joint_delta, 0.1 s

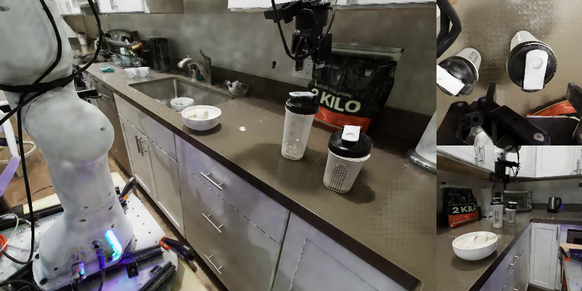R joints 10 -2 -27 -107 -3 113 16, 564 -177 272, 11 -6 -99, 51 86 0, 88. Camera -23 -491 408, 56 66 -50, 76 -65 0

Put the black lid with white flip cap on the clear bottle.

done
